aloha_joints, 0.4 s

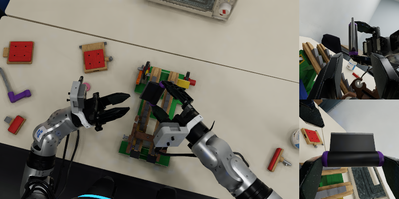R joints -59 -74 51 -27 27 -2 2, 315 -23 204, 57 81 -11, 53 -26 81, 68. L joints -22 29 8 -16 -69 38 -38, 286 50 185, 40 -85 34, -86 -21 47, 35. Camera 143 -40 808, 25 6 -97, 23 -97 0
[-0.377, 0.511, 0.144, -0.287, -1.197, 0.659, -0.664, 0.43, -1.032, -1.295, 0.893, -0.478, 0.469, -0.030, 0.028, 0.83]

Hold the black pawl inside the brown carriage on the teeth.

[-0.463, 0.447, 0.078, -0.250, -1.180, 0.665, -0.582, 0.29, -1.032, -1.295, 0.892, -0.481, 0.468, -0.030, 0.026, 0.33]
